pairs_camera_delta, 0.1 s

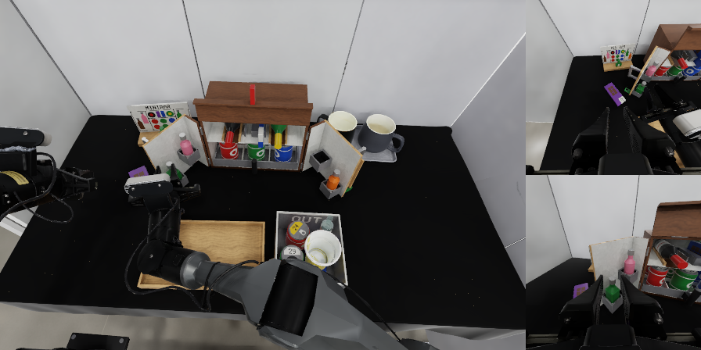R -221 -10 614, -20 -74 64, 98 -17 12, 26. L -341 2 500, 3 -15 99, 100 4 -3, 22. Camera 638, 0 -57 -82

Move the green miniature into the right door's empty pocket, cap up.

R: position x=-1 y=+1 z=+1 rotation rx=+0.0 ry=+0.0 rz=-0.3 grip=-1 | L: position x=+0 y=+0 z=+0 rotation rx=-0.1 ry=+0.0 rz=+0.0 grip=+1
